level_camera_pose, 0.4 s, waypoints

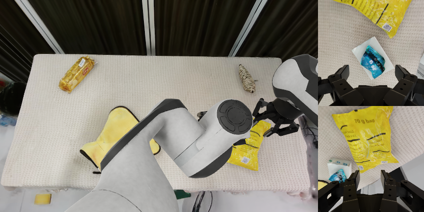R 337 661 185, -25 93 -25, 75 2 -66, 40. L 148 691 159, 2 99 11, 12 10 -99, 85. Camera 849, 0 93 37, 100 0 0
R584665296475593475575502434040 L537673290502599511512510401085

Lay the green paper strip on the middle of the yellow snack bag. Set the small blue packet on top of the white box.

R584665297475593472574500433040 L535673289499599512513513402085
